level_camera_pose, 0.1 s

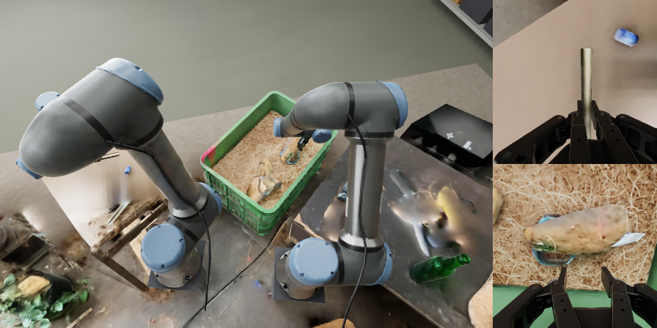R 307 1119 767, 0 100 -1, 57 1 82, 50. L -557 926 561, 0 100 0, 29 0 -96, 13. Camera 973, 2 86 51, 100 -2 0
R577780442500600499557501582050 L361731390500600500529500404013

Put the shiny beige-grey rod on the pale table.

L360738390500600500529500404000
